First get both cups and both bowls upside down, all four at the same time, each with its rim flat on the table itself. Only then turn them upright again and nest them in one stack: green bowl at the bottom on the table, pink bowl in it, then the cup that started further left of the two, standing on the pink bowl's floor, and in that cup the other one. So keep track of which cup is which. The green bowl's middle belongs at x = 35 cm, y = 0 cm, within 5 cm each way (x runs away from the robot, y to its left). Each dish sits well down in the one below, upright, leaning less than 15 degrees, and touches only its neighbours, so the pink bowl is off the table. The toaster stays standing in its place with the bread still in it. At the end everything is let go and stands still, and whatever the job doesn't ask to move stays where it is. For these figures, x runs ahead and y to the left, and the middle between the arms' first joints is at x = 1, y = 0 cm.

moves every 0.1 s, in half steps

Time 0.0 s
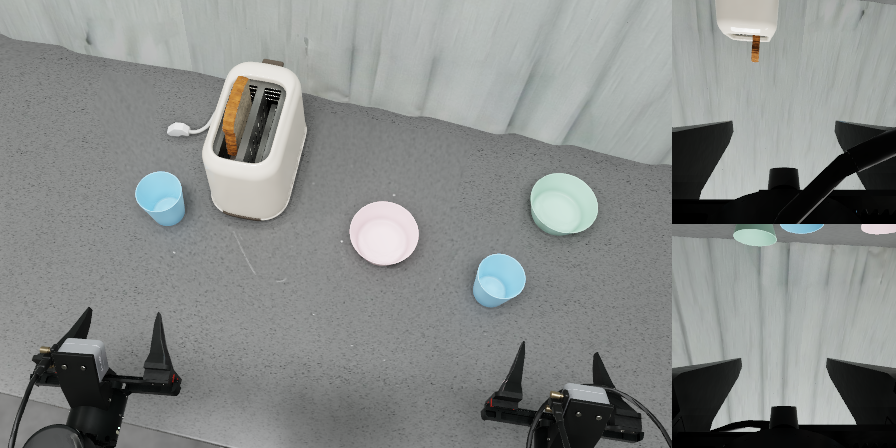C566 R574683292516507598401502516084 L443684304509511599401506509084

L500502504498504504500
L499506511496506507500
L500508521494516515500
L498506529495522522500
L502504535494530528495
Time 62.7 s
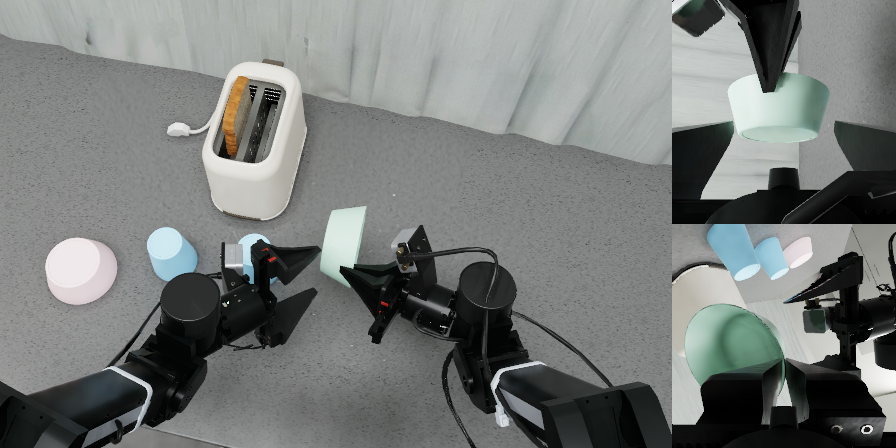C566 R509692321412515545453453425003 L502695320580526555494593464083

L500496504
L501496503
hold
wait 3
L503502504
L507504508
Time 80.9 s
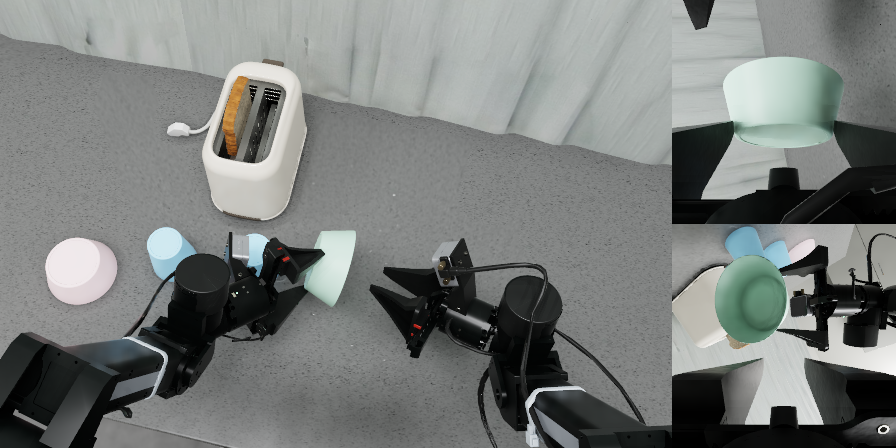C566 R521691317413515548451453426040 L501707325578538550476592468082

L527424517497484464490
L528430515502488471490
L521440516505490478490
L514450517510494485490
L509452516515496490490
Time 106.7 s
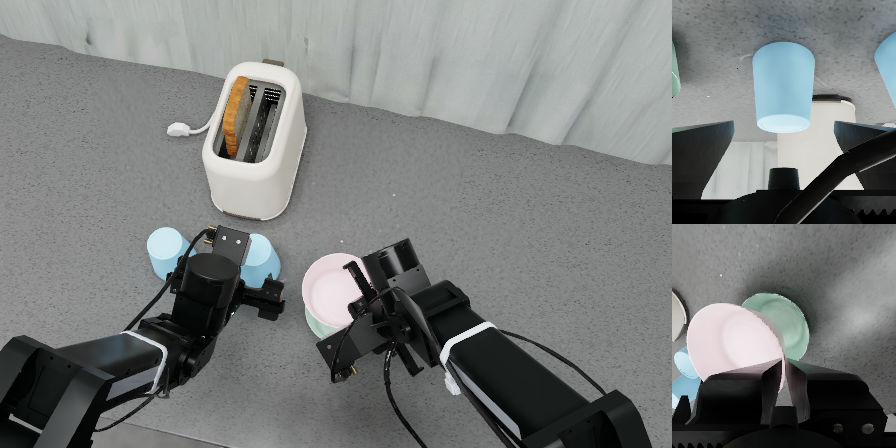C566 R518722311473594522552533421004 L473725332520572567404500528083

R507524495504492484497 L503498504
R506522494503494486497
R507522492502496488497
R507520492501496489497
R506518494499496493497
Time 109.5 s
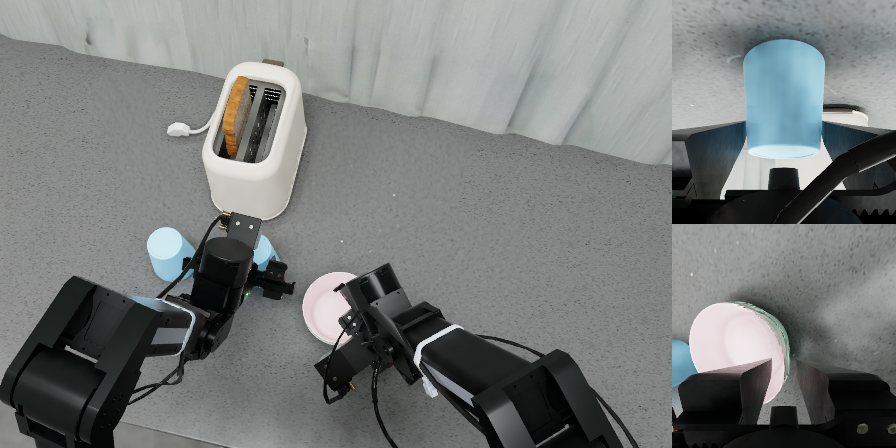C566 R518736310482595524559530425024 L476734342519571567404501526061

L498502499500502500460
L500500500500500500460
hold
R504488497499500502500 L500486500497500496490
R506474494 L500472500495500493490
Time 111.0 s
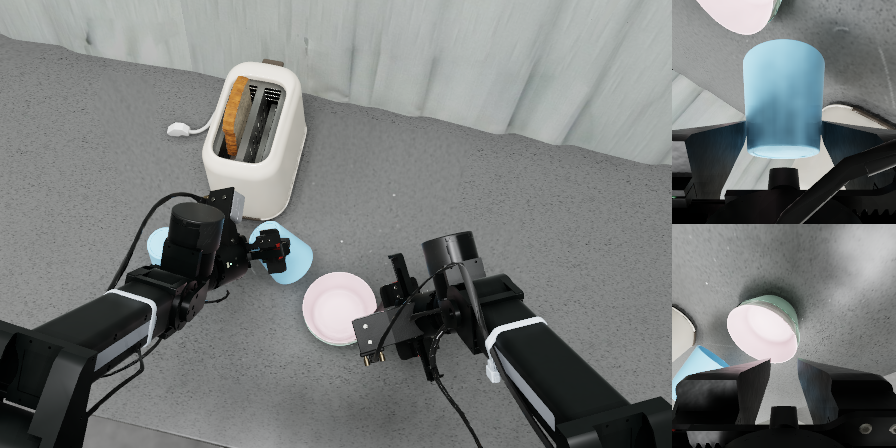C566 R524718310450586513526529408027 L485716338552569551418556509061

R499476502479520534500 L532474492479494459490
R497476501478520536500 L532472492482494458490
R499476502478520536500 L531472494482492458490
R500474504478522536500 L532474492482492458490
R500472504478520536505 L532476492479494459490
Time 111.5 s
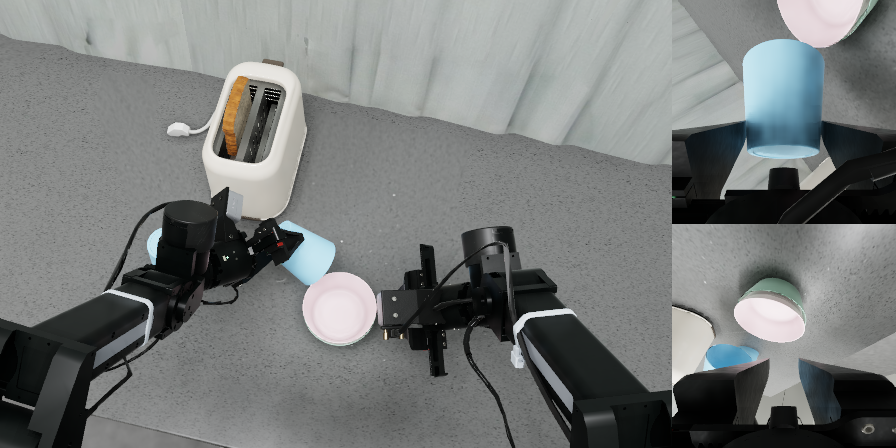C566 R525714311431572511503518402029 L492711336570556544440579494061

R499472506480520537505 L532474492481494460490
R499474506481520535500 L530474491481494460490
R500474504481520535500 L530472491482494458490
R500474504478520536500 L534470491480494457490
R502474505478520536500 L537466490482494458490
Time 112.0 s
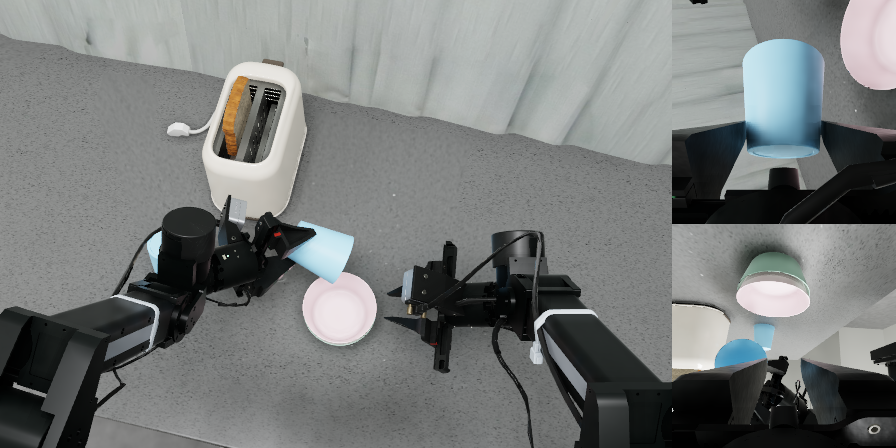C566 R526709313416553515483501401033 L499706334582539541468592477061

R502474505478520536500 L538462489482494461490
R503472506480520537500 L538458489483496464490
R502472508481520535505 L532462492489498474490
R504472509481520535505 L524472493492498482490
R503470511481520535500 L514484496496498491490
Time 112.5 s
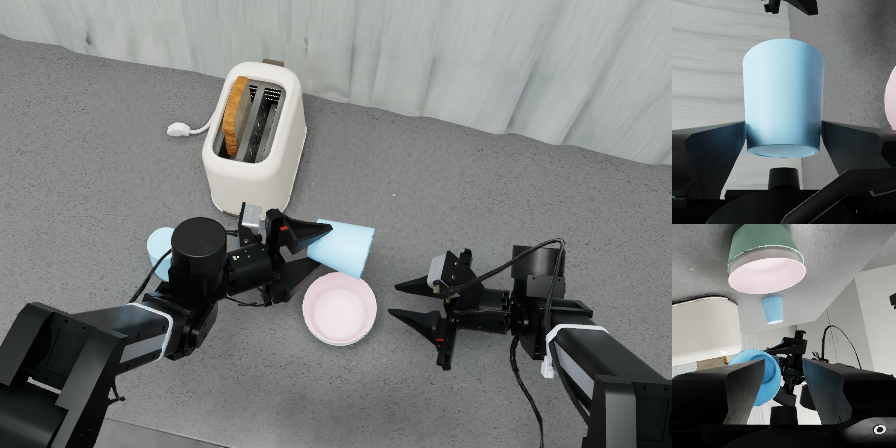C566 R527704314408532523469479407037 L506700332588526540488593466061

R503468511481520535500 L505492498
R498464512483520536500 L500496500
R491460516484520534500 L500494500
R492468514490512522500 L502494501
R490472510494508515500 L502494501
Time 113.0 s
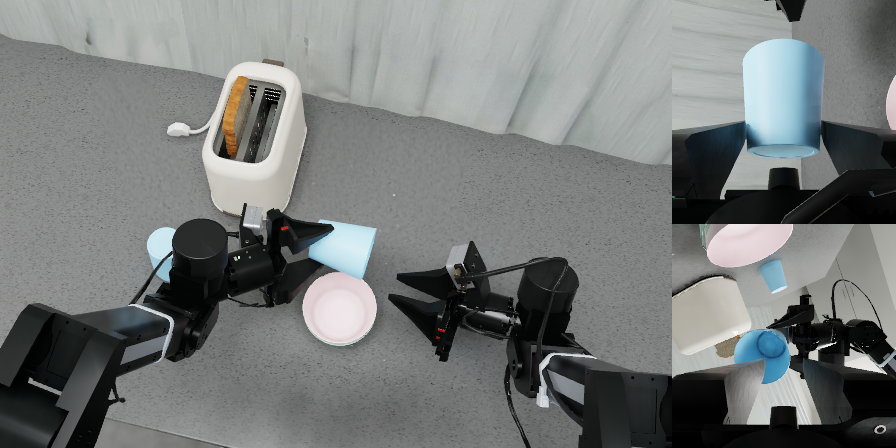C566 R526698316407514534464460416037 L506699332588525541489593465061

R489482508493508512500
R487484507493508512500
R489482508494508511500
R492484507495506509500
R492486507496508507500
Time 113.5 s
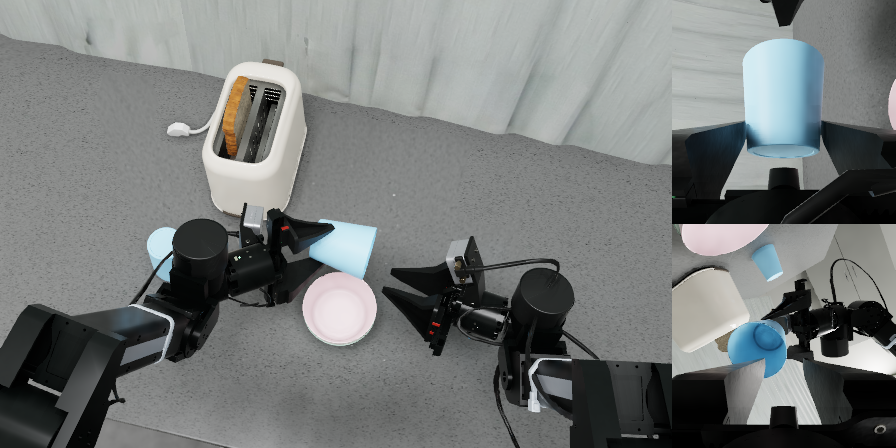C566 R524695317408508537463453420037 L506699332588525541490593466061

R491488509495508509500
R493490505499506506500
R498494504
R499496502
hold
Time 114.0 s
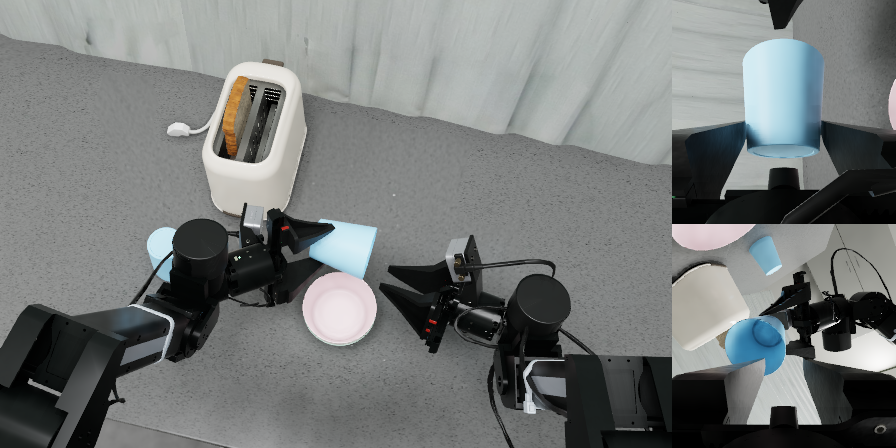C566 R523694318408505540463450421037 L506699332588525541490593466061

hold
hold
hold
hold
hold
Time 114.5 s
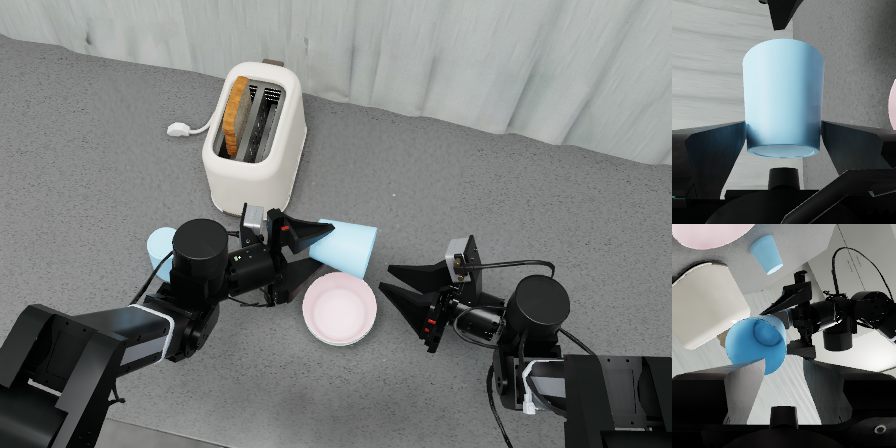C566 R523694318409505540463451422037 L506699332588525541490593466061

R487500507
R478500511
R472500514
R475502516
R479502514
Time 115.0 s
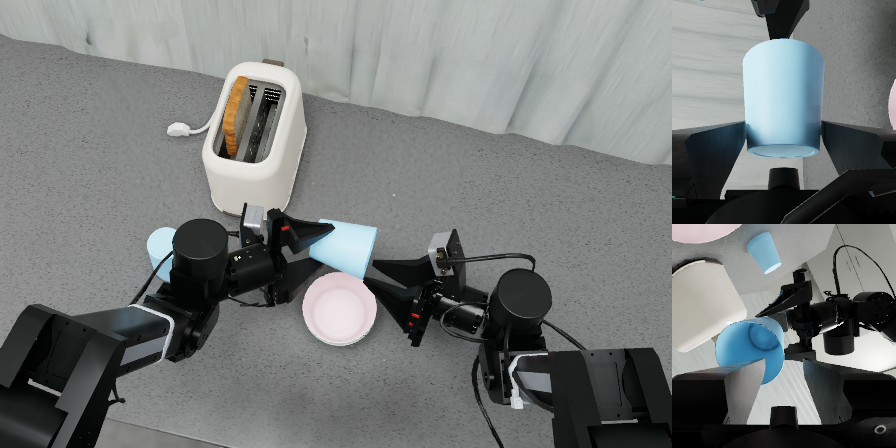C566 R518694320408505540463451421037 L506699332588525541490593466061

R483502511
R486502509
R492502507
R492502507
R487502507
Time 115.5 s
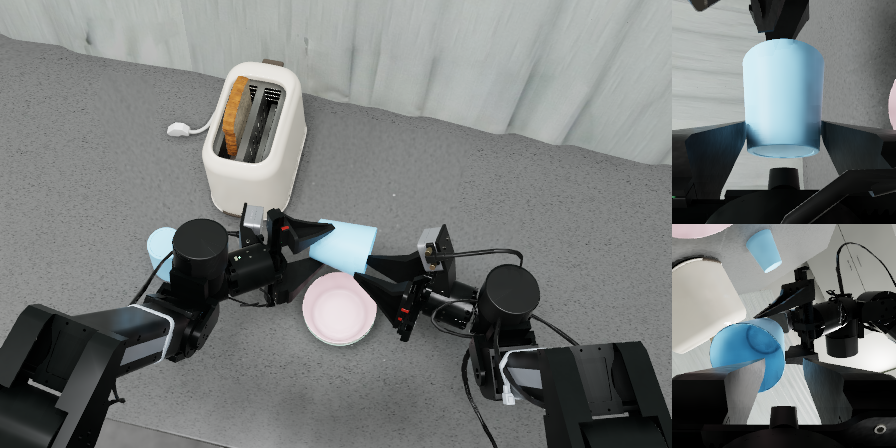C566 R515694322408505540463451421037 L506699332588525541490593466061

R485504508
R492502507
R498502504500498500463
R501502503500498500463
R501502503500500500477
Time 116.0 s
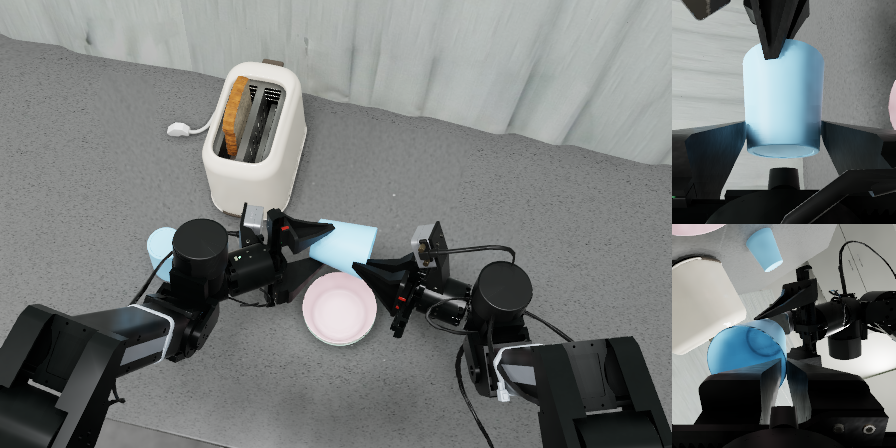C566 R513694323409505540463451421004 L506699332588525541490593466061

hold
hold
hold
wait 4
L500502500500500500524
L500502500500500500524
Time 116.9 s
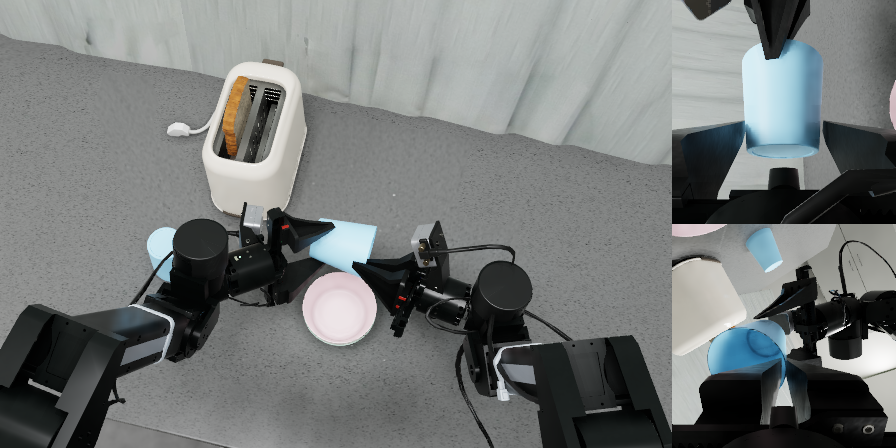C566 R513694323408505540463451421004 L506699332588525541490594466072

L500502500500500500519
L498502499
hold
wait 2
R510502499496502498497 L487500495501500503500
R516502495496502495497 L476496489502500505500
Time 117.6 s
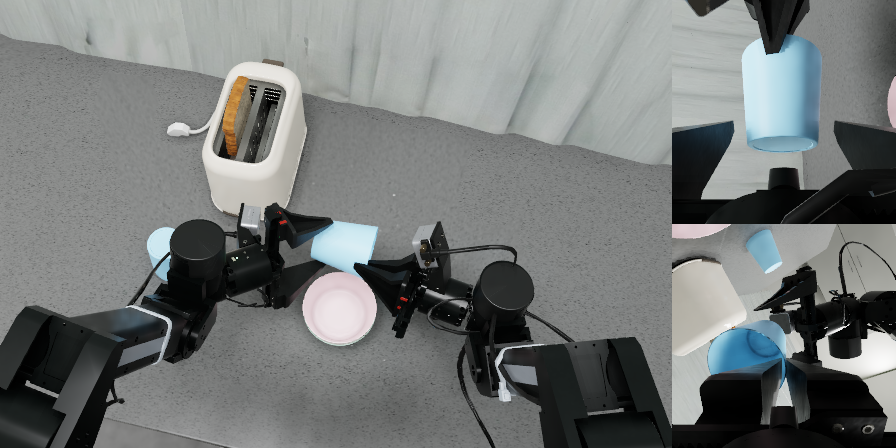C566 R514694323409506540462450422004 L505699332587525542489593466083

R518506492492504485497 L457498486505500516500
R513512489488502475497 L443502483508502527500
R502520492481504467497 L436516488510502537500
R492528493477508463497 L437526491509502541500
R484530491478508461497 L438532496512502545500
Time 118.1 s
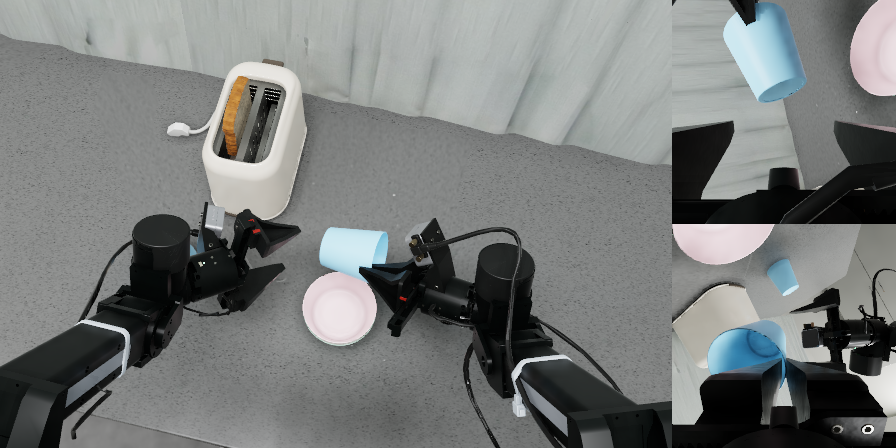C566 R515696321414530542448452429004 L491700330580541544468591472083

R483530493476506460497 L438530501514500546500
R485526494477506458497 L440530502514500546500
R484524491479508459497 L439530503514500546500
R484524491479508459497 L437528503514500546500
R486522492478508461497 L436526504514500546500
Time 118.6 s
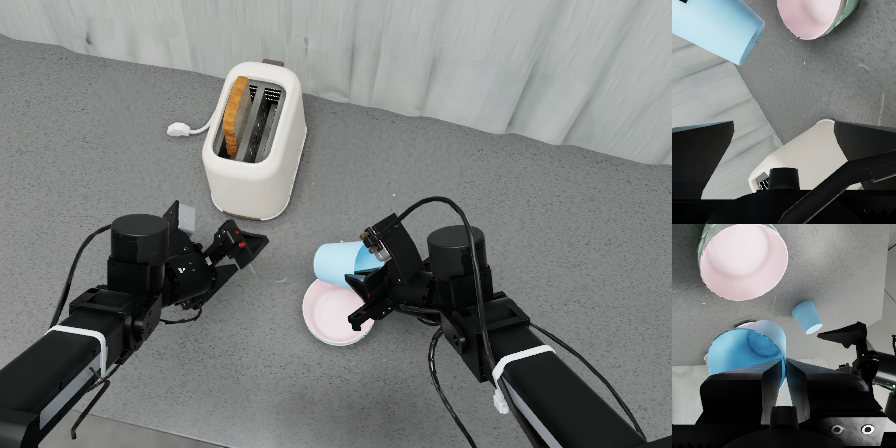C566 R511702321432562539430460440004 L477706330561561550439577481083

R488522493478508461497 L436524504514502546500
R487526491476508460497 L436524504514502546500
R487524491477508458497 L436524504514500546500
R490522490476510460497 L436524504514500546500
R491522488476510460497 L435524503514500546500
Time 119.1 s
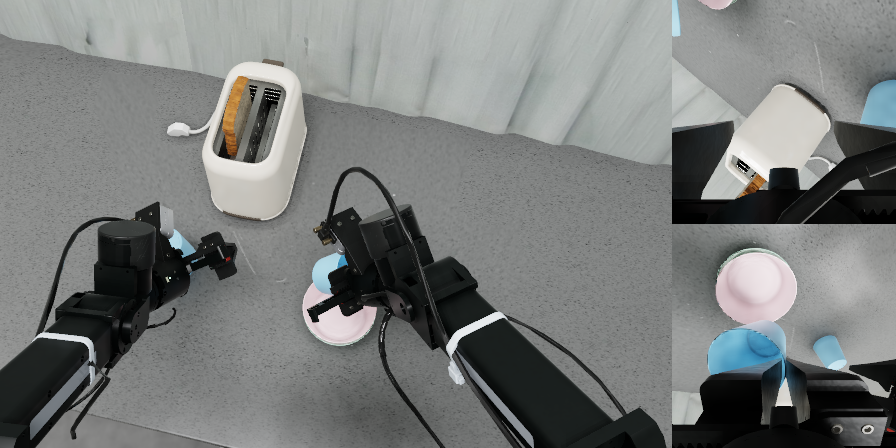C566 R507706320457586529417476449004 L462712331537573557416553488083

R491522488476510460497 L435524503514500546500
R491520488476510460497 L435522506514500546500
R493520487477510458497 L434518508515500544500
R494520485478510461497 L439518508514500542500
R497518485481510464497 L448518508513500539500
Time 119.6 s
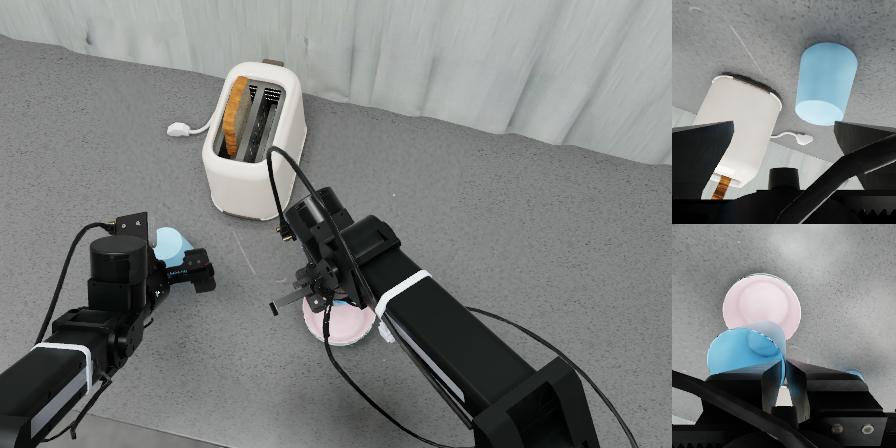C566 R503711319486598515411494456004 L448718332512575565403523491083

R500512487486508472497 L461512509511500531500
R503512490487508477497 L472512510508500523500
R504514493490506481497 L479516509507500517500
R503516490492506482497 L483516507506500515500
R503512490492504485497 L485512506505500512500
